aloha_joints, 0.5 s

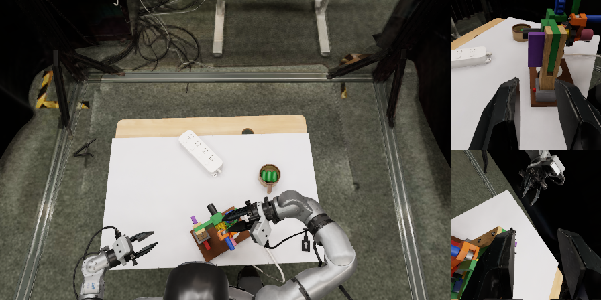R joints -72 -75 78 4 39 -63 46, 208 -49 335, -21 92 -34, 55 40 73, 35. L joints 23 55 13 -5 -42 -15 -64, 190 180 216, 45 -86 -24, -88 -47 1, 28. Camera 65 -42 1196, 38 0 -92, -3 -100 -1
[0.407, 0.964, 0.220, -0.085, -0.735, -0.262, -1.117, 0.35, -1.251, -1.313, 1.364, 0.062, 0.679, -1.096, 0.804, 0.44]

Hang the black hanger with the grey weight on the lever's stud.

[0.411, 0.968, 0.237, -0.084, -0.738, -0.253, -1.114, 0.36, -1.088, -1.331, 1.338, 0.084, 0.759, -1.097, 0.593, 0.55]
